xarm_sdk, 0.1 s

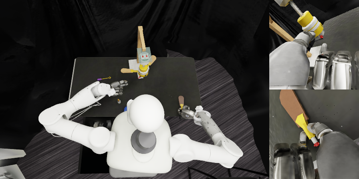R 328 -360 12, 73 7 -68, 8 -100 -1, 12, tips -37 -91 196, -36 -110 197, -17 -80 100, 3 -81 93, 21 -87 83. L 414 130 275, 40 -91 5, -5 -8 -100, 30, tips -35 83 198, -34 122 198, -13 80 100, 8 81 93, 26 87 83. Camera 1 43 1275, 35 2 -94, 9 -100 1
right.set_servo_cartesian([328.0, -360.3, 11.7, -178.8, -47.2, 3.9])
right.set_gripper_position(111)
right.move_thumb(-37.3, -90.9, 195.7)
right.move_index(-35.8, -109.7, 196.9)
right.move_middle(-17.1, -79.9, 99.7)
right.move_ring(3.0, -81.3, 93.4)
right.move_little(21.4, -86.8, 82.8)
left.set_servo_cartesian([414.0, 130.4, 274.6, -86.9, -4.5, -156.3])
left.set_gripper_position(270)
left.move_thumb(-35.5, 83.2, 197.7)
left.move_index(-34.0, 121.9, 198.5)
left.move_middle(-12.5, 79.8, 100.3)
left.move_ring(7.6, 81.1, 93.5)
left.move_little(25.6, 87.0, 82.5)

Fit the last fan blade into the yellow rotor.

right.set_servo_cartesian([328.1, -360.5, 12.0, -178.9, -47.2, 3.9])
right.set_gripper_position(0)
left.set_servo_cartesian([414.1, 130.4, 274.7, -86.9, -4.5, -156.2])
left.set_gripper_position(285)
left.move_thumb(-35.4, 83.4, 197.6)
left.move_index(-33.8, 121.2, 198.2)
left.move_ring(7.5, 81.2, 93.4)
